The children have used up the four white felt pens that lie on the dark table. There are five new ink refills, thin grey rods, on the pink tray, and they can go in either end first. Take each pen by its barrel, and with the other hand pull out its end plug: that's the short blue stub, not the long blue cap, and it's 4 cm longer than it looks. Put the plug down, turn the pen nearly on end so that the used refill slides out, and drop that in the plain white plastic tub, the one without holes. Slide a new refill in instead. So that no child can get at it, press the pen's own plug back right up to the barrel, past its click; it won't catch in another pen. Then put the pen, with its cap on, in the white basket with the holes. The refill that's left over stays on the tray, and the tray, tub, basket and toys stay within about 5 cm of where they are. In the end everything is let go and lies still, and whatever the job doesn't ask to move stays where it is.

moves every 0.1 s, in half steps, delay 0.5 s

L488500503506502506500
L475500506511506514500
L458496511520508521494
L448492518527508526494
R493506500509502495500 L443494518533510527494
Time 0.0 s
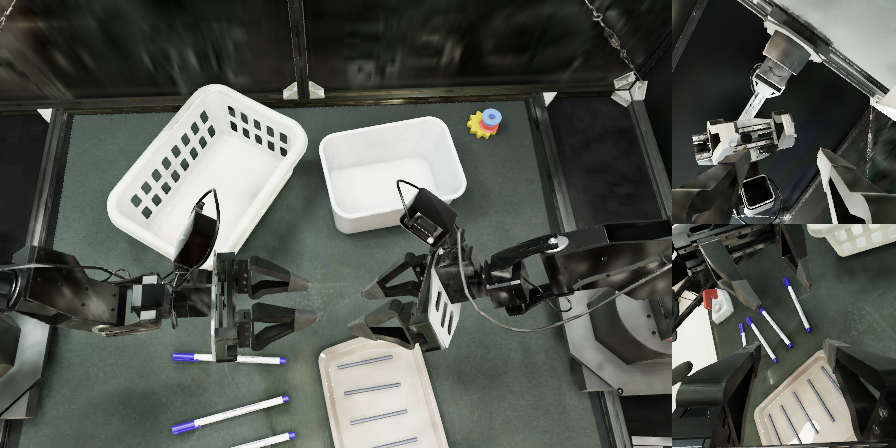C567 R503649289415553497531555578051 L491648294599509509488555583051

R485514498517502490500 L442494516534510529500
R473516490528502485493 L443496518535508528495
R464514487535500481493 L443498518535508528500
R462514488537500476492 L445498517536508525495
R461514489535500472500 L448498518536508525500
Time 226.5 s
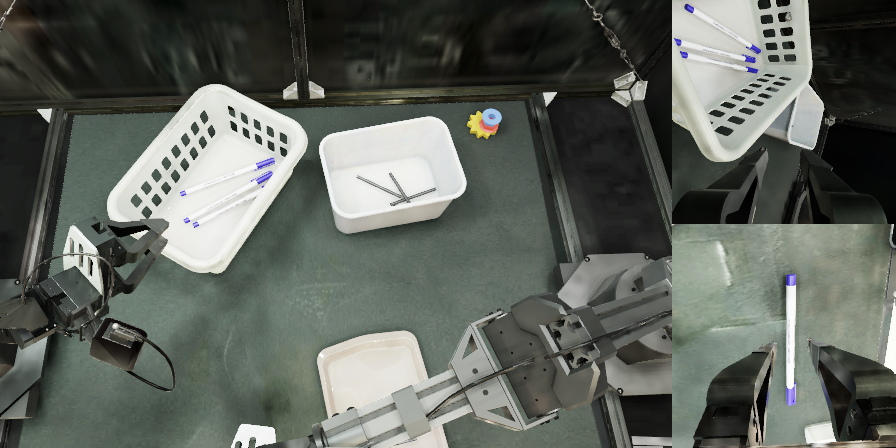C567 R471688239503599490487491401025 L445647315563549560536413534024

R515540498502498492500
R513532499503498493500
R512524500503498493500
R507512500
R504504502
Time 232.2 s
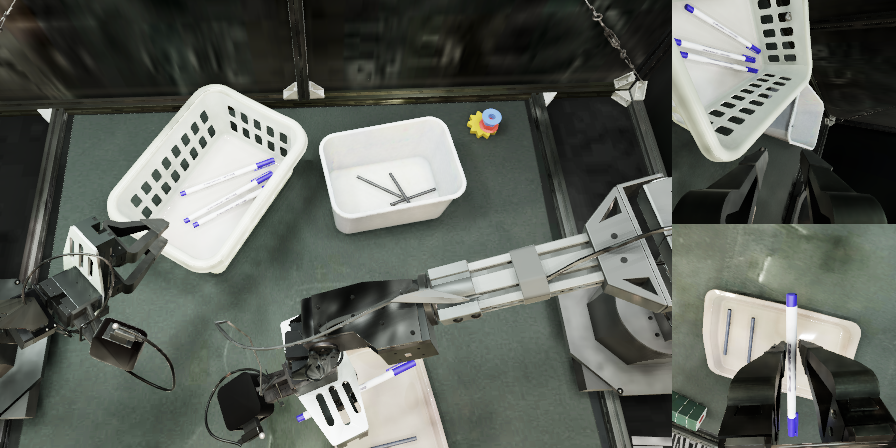C567 R496672269499597476464522591008 L445647315563549560536413534024

R516478565489522504493 L516504504500496500500
R520478565488522503493 L532506511500492500500
R523476577486526504493 L544506515499488498500
R518480564488522503493 L534500517501490497500
R519482563488522503493 L547500523501486497500
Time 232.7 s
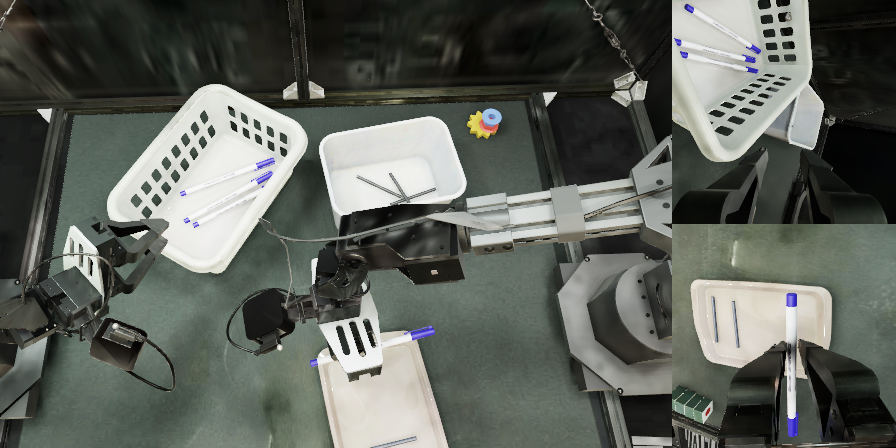C567 R501668284493595470479528594008 L445647315563549560536413534024

R523482565487522501493 L563504527500482496500
R528478577484524500493 L576508533500478496500
R519482563488520500493 L556502527500482496500
R520484560487520501493 L556500527500482496500
R521482562485520502493 L564500529500480496500
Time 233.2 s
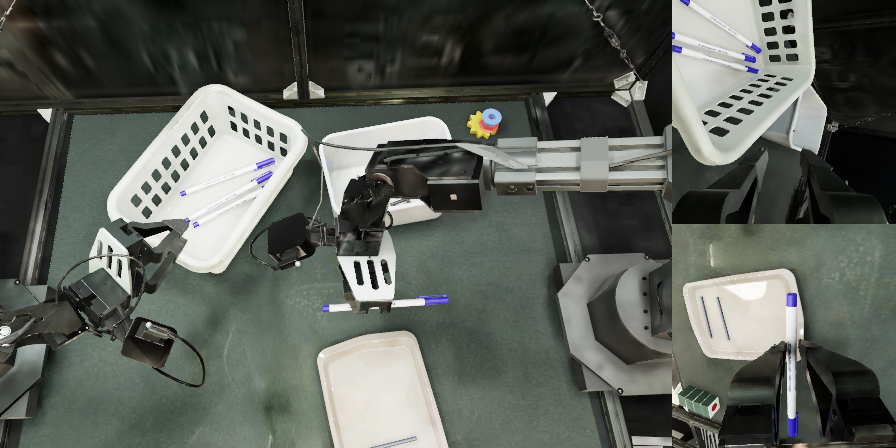C567 R505665297488592462494537593008 L454651317558550564536413535024

R526480578484524500493 L573504536500476496500
R521484562488520500493 L554500528499482494500
R514486550487520501493 L555500530499480494500
R510486543484520500493 L565500531499478494500
R511486549481522500493 L574500534500476493500
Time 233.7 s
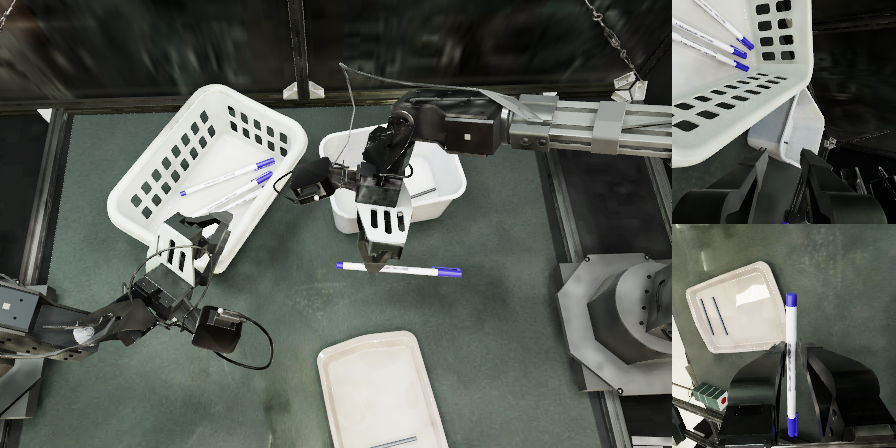C567 R510663310483588456507546589008 L466654322551550570532413538024

R507492543486518499493 L553494529500484496500
R501498525493512500493 L553494526500484496500
R496502509 L560490522499482494500
R495502503 L560490522500480493500
R495502503 L552486520501484495500
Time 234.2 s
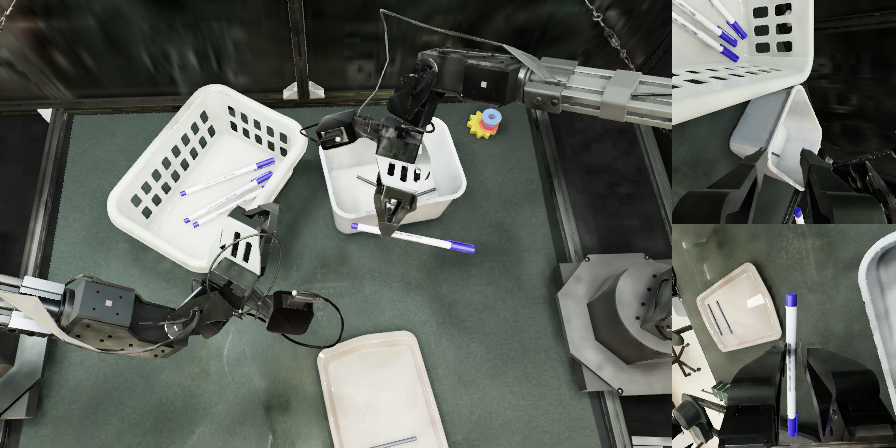C567 R515660322477583449522555580008 L481658327540550577526413543024

R495502503 L535484516501488495500
R496502505 L530480510499490494500
R498500504 L527478507499490494500
L526474505500492493500
L522474505500492493500
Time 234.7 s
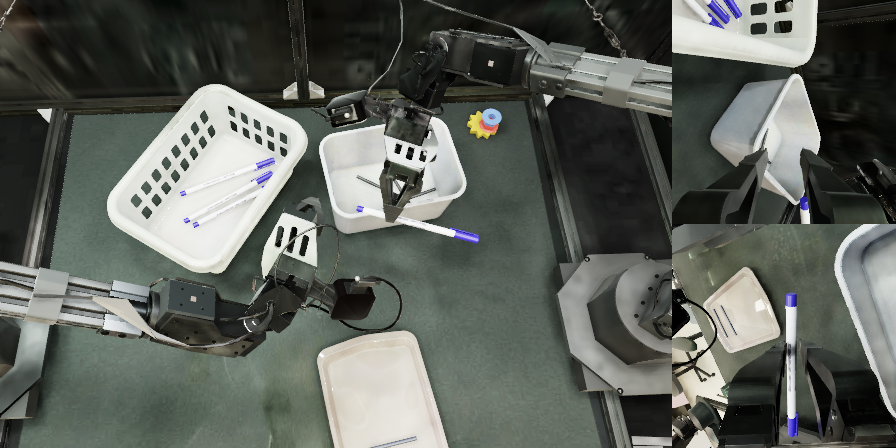C567 R515659324475582449524557579008 L492661330532549581522413545024

L520472502501494495500
L522472501500494493500
L521474499500494493500
L520474498499496494500
L513472499
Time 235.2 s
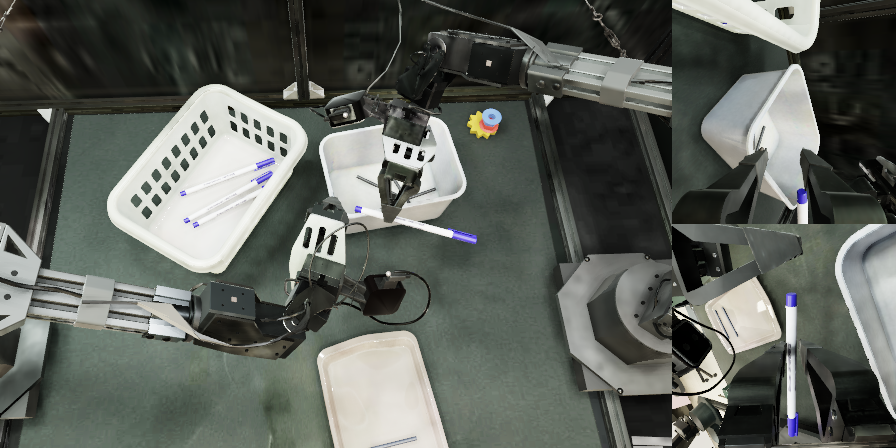C567 R515659324475582448525557578008 L498662331527549583519413546024

L509470499500500493500
L506470499500500493500
L504472500501500495500
L506470499500500493500
L506470499500500493500
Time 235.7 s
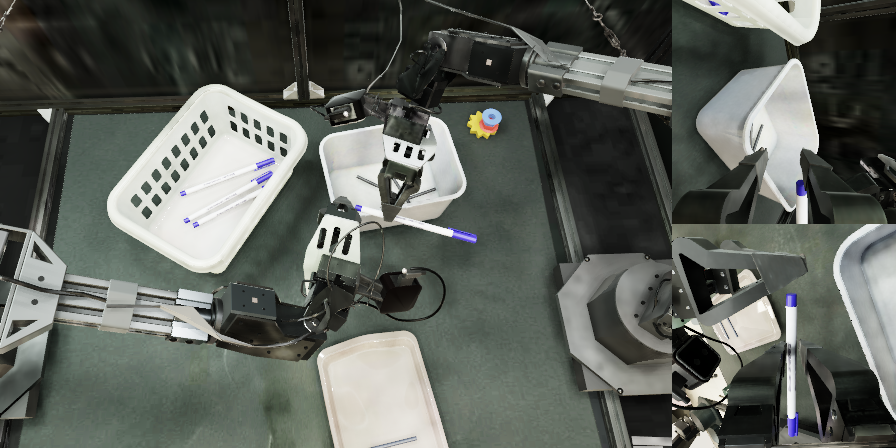C567 R515659324475582448525557578008 L500662331524550584518413546024

L506472499500500493500
L504474500
L503480501
L501486502
L500492500
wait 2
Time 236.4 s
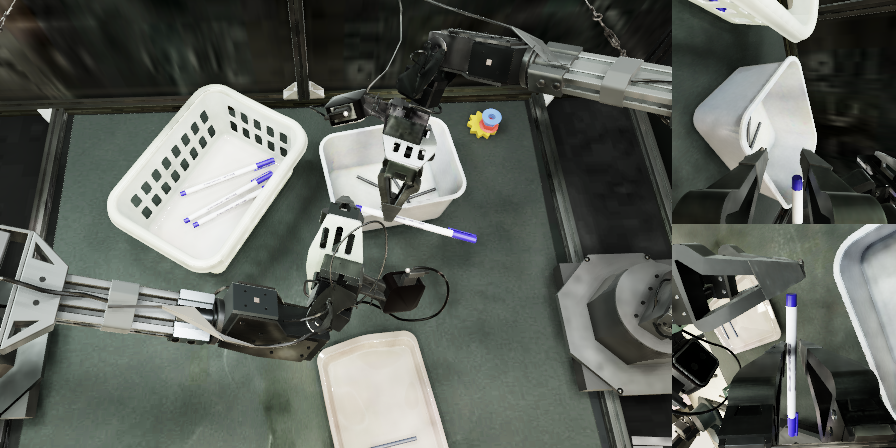C567 R515659324475582448525557578008 L501661331525549584516413546024

hold
hold
L506502499
L511500498
L512502497
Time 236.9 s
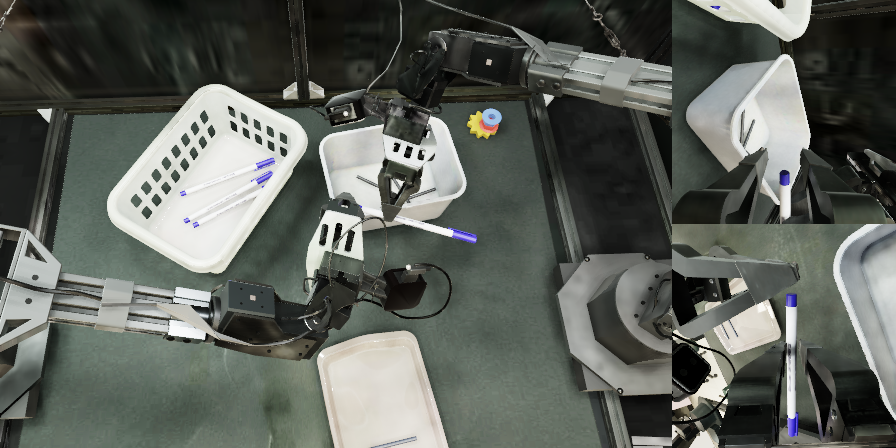C567 R515659324475582448525557578008 L501659331525549584515413546024

L513510494
L515516493500502507500
L515518491500502507500
L512516493501502506500
L508514493
L504516495
L502516496500502504500
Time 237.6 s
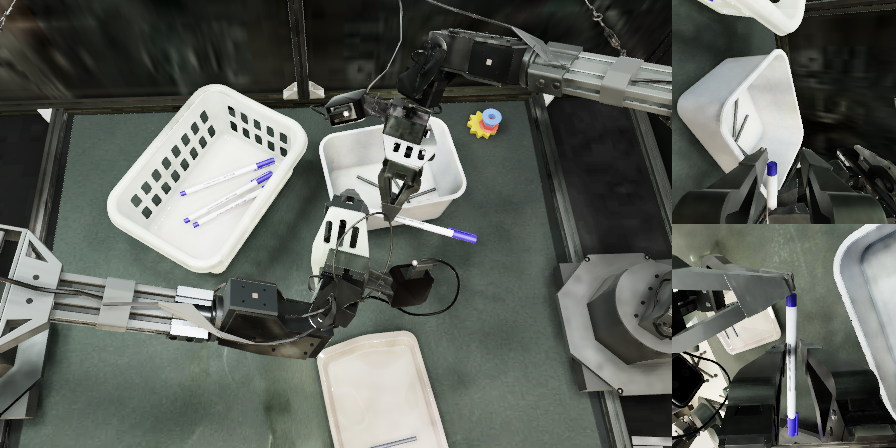C567 R515660324475582448525557578008 L503656331525548584512412546024

L502516496500504504500
L502514499
L500512500500502504476
L498508501499500503476
L497506502499500503488
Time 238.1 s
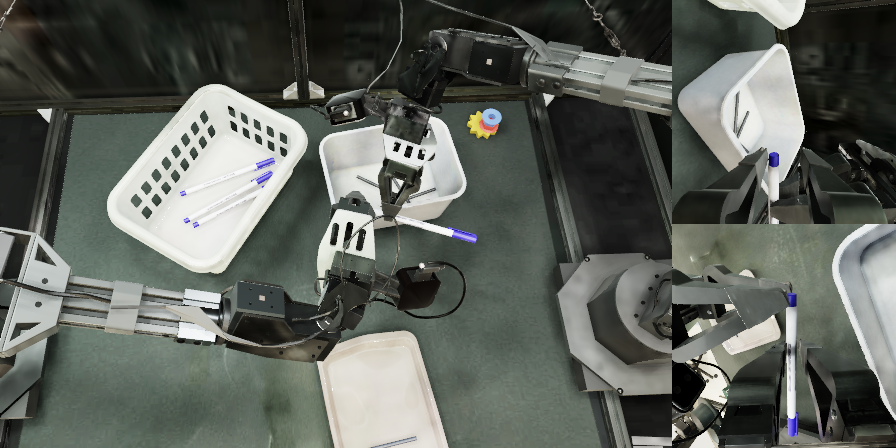C567 R515659324475582448525557578008 L505657330525548584513412546024

L498498501500500500494
L498498501500500500494
L498500501500500500494
hold
hold
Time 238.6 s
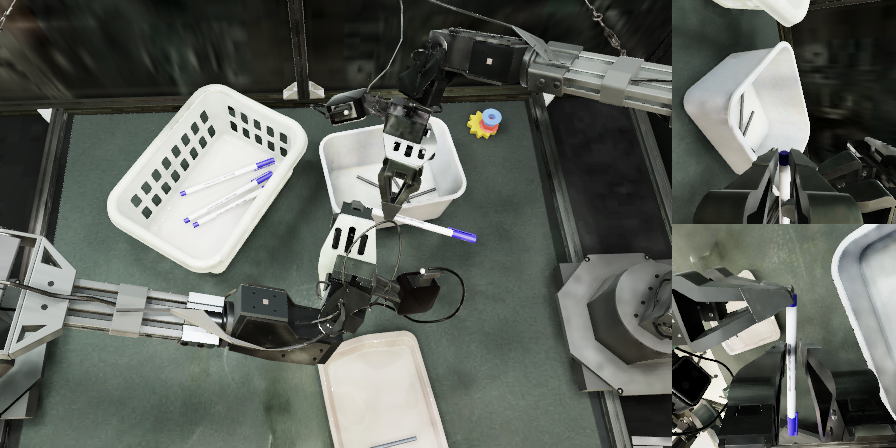C567 R515659325475582448525557578008 L505658329525549584515413546007

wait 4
L488500503
L478500506
L463498513
R504502502 L450500518
R507504503 L436502525498494501494
R505502504 L430506523498494501494
R503500505 L443516499485492502494
R502500503 L460526473470490504494
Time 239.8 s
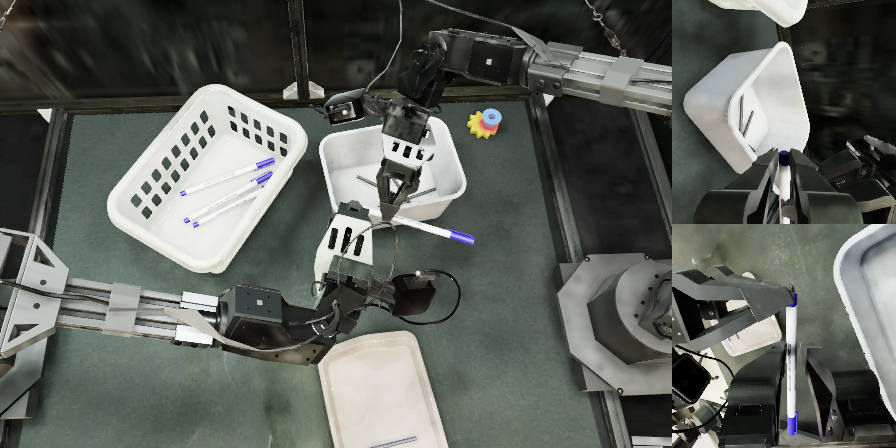C567 R514659324473581448525558578008 L503658329528548583517412545007

R503496510493504504493 L476528456460490503494
R507490515487510506493 L487530447458490504494
R510482524477518509493 L495528442457490502494
R513480525471524510493 L502524441457490502494
R515478528468526512493 L505524439457490502494
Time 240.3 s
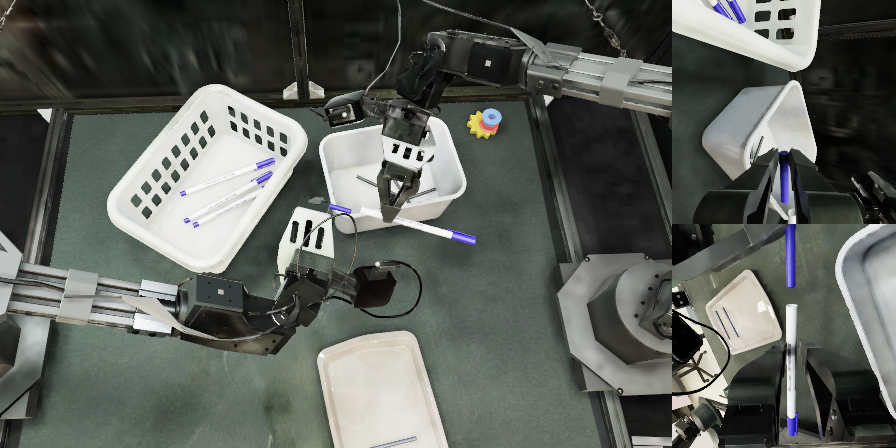C567 R514659324475582448525557578008 L491661330522556580517417553007

R515478528466526513493 L505524439457488502494
R514478527466526513493 L503528440455488504494
R514476527466526513493 L502532441456490505494
R514476527466526513493 L500540446456488508494
R514476527464524514493 L502542450457488507494
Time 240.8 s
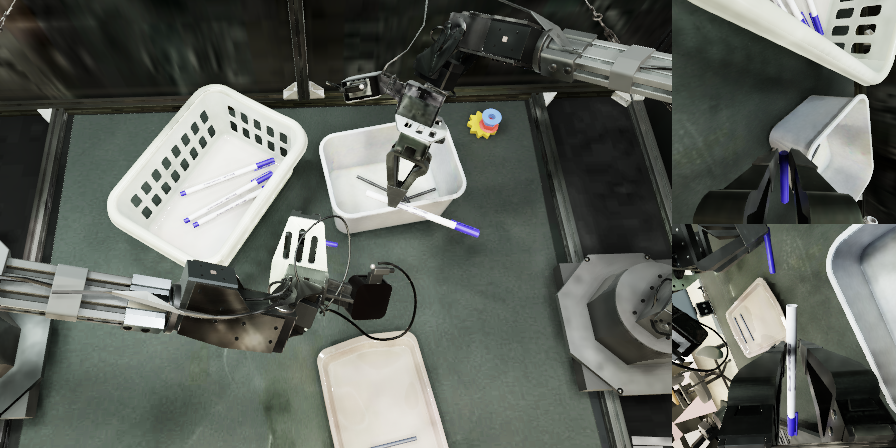C567 R517655329462571441530570565008 L487669318513579560516439577007

R514476527464524514493 L504548456456488505494
R512478528464526514493 L504550460456488505494
R512480523471522513493 L505556469456488505494
R510484520476518510493 L507560477456488505494
R505490509454526478493 L509560488470492504494
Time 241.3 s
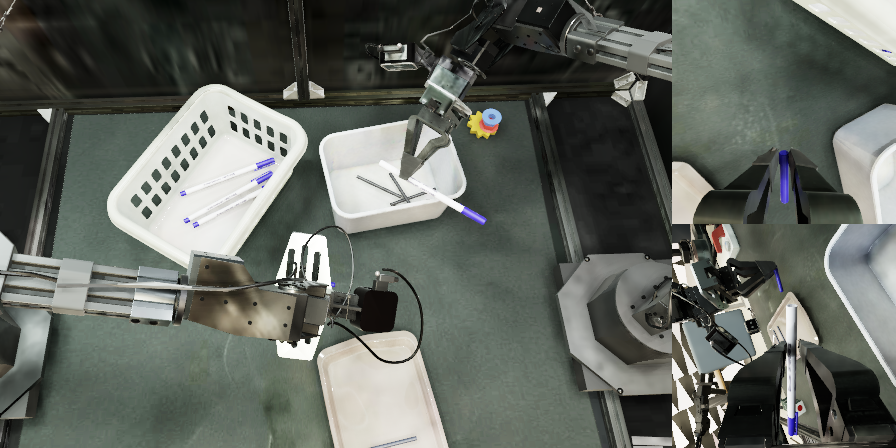C567 R520649337442549435533587536008 L486677304505595530510470595007

R501496502431534448493 L510558497482494501494
R498502497419536432493 L510548497492498498494
R500502496417536428493 L508542498
R500502496417536428493 L504530500
R500502496417536428493 L500520500
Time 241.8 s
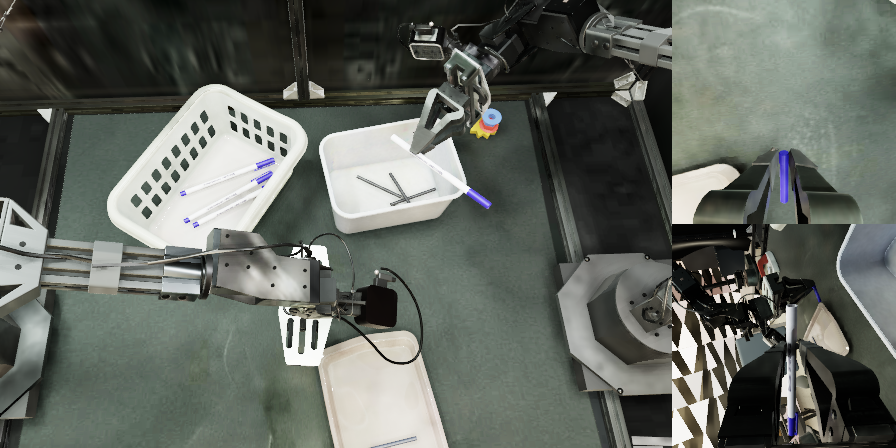C567 R522645342430534437535593511008 L485687298499600504504496600007

R501500497417536428493 L498514501
R502500496417538428493 L498512501
R501498495450524456493 L498512501498500504516
R501496495480510482493 L498512501498500504516
R501494497 L501506502498500501512
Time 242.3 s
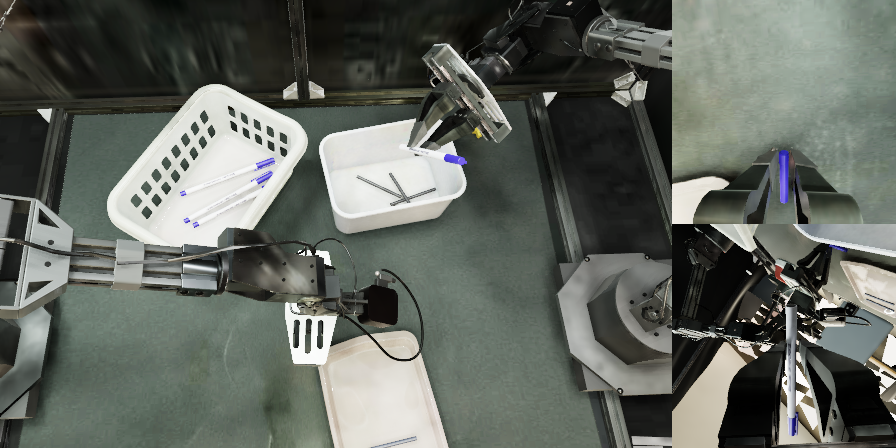C567 R522646342430533437570545445008 L486693298500600501503499600007

R502492496 L504500502
R502492496 L505500501
R502492496 L505500501
R501494497
L503474501
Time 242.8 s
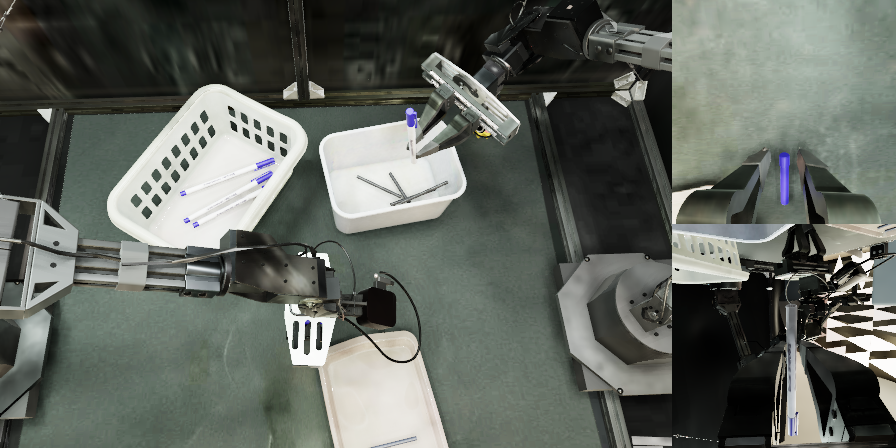C567 R522647342430533437567499426008 L486695298498600500503500600021

L503448498
L514440473500498500505
L530438449500496496505
L533446435500496496500
R500500500520490518493 L535464418501494497500
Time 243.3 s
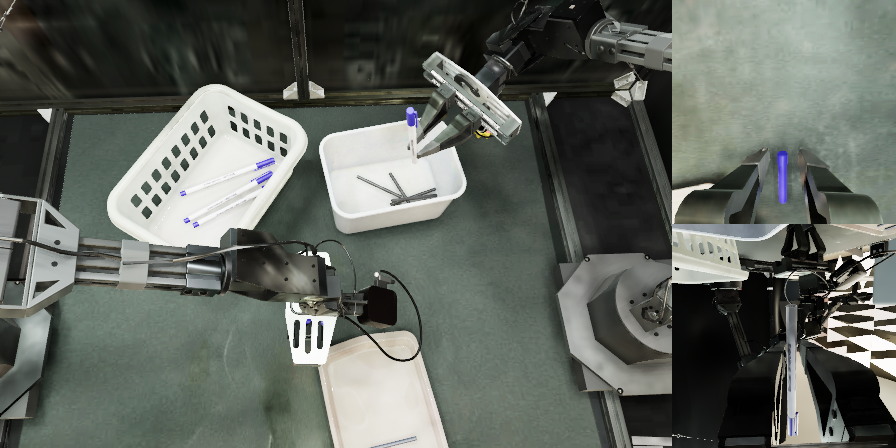C567 R522646341430533437566499425008 L486695298498600500503500600021

R500500500541482536493 L536482416502490499500
R500500500552476548493 L536494413500488500500
R498502501553474550493 L534496414500488500500
R498502501553474550493 L536496416500486500500
R498502504555476549493 L536496416500486500500
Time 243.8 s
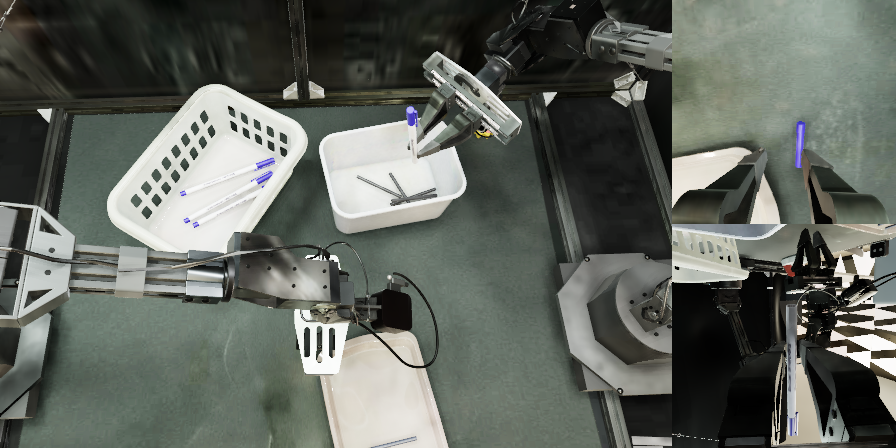C567 R522646341429533437569509428008 L492685289499600500497500600026

R496504505556476550493 L536496413500488500500
R494504506556476550493 L538492412502488499500
R494502506556474550493 L536494413502488499500
R492504507566470559493 L533508415499490498500
R494504506576466568493 L530524421499494498500
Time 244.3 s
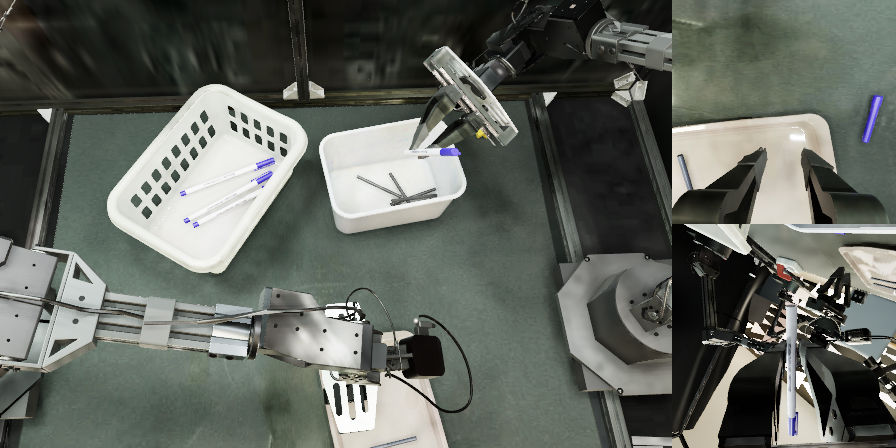C567 R523645340429532437568557453008 L499686274499600500487500599026

R492512498555470541493 L517524447
R488516491533478513493 L507516473
R481524481527478495493 L503504486
R479528473532472490493 L502504492
R479528468533470489493 L500504493
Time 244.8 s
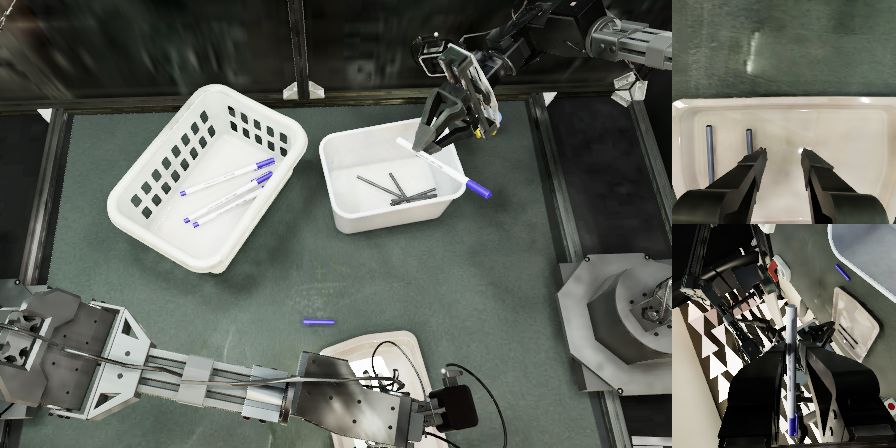C567 R523645341429532437537593505008 L508689257499600500478500598026

R479526468536470490493 L500504493
R477524470537470492493 L496504493
R477522470539470491493 L494502494
R478522471539470491493 L494498494
R479520473536472490493 L494496494
